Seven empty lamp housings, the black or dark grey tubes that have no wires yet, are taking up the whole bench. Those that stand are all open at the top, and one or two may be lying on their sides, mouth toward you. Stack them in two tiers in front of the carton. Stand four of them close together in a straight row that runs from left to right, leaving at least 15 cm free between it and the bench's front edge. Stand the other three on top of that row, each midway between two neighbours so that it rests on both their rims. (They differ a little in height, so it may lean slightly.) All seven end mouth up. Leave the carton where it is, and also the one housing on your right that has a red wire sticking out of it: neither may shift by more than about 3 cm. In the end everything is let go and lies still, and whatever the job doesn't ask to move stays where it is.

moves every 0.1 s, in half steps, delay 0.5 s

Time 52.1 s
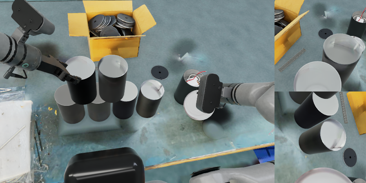C556 R570645353487583555511446583008e615607282 L466626348542581540570498429063e400577277

R445478545489516517493
R443480549489514517493
R445490549485512517493
R445494549485512517493
R449500551485514517493
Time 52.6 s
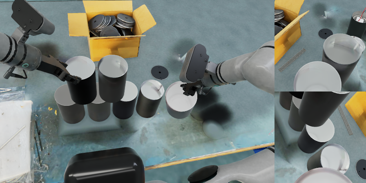C556 R555641357480588542531465588008e607590291 L466626348542581540570498429063e400577277

R453504553483514519493
R459512552481514519493
R463516546483514517493
R474514531487510511493
R479514523494504506493
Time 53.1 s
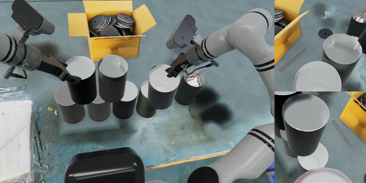C556 R542637369471589535547481586008e597590307 L466626348542581540570498429063e400577277

R481516519
R483516519
R487514515
R491512512
R496514506
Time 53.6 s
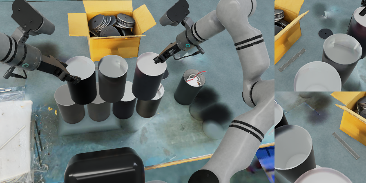C556 R533639380461588528557499582008e586593318 L466626348542581540570498429063e400577277

R500516502
R504518500
R506520500
R504518500
R504516500
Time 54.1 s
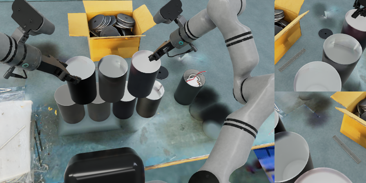C556 R529641384461588528557500582008e582595321 L466626348542581540570498429063e400577277

R504512500
R504508500
R504506500
R504506500
R504506500
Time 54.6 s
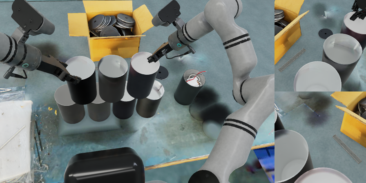C556 R528643384461588528557500582008e582596321 L466626348542581540570498429063e400577277

R502504498
R502504498
hold
hold
hold
hold
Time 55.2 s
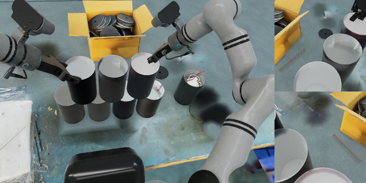C556 R528644384461588528557500582008e582596321 L466626348542581540570498429063e400577277

R500504500
R500506500
R500504502500500500524
R500502500498500500524
R502502500498500498520
R502502498500500498505
R508488494
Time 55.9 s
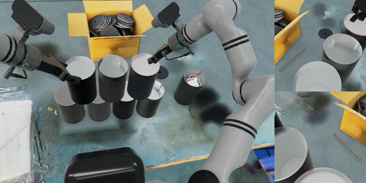C556 R529645384461588527557500582008e582597321 L466626348542581540570498429063e400577277

R517472491
R525442485500500500512
R531424478500500500512
R531420480502502500519
R527430480502500500513
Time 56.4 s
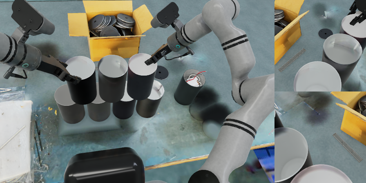C556 R528645384462588527557500582031e582596321 L466626348542581540570498429063e400577277

R521448485500500500520
R517462489500500500514
R508480494500500500509
R504492498
hold
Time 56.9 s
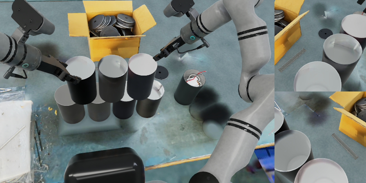C556 R535631380462588527558500582048e582589319 L466626348542581540570498429063e400577277

hold
hold
hold
hold
hold
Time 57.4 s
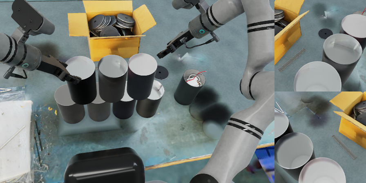C556 R537624378461588527557500582064e580585317 L466626348542581540570498429063e400577277

hold
hold
hold
hold
hold
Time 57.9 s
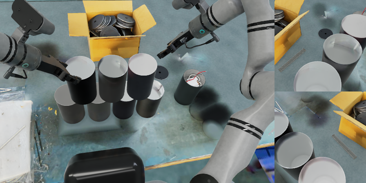C556 R538624378461588527557500582064e580585317 L466626348542581540570498429063e400577277

hold
hold
hold
hold
hold
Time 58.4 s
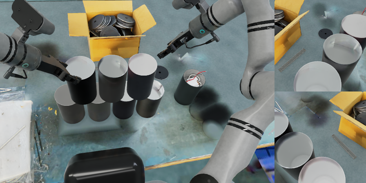C556 R538624378461588527557500582064e580585317 L466626348542581540570498429063e400577277

done
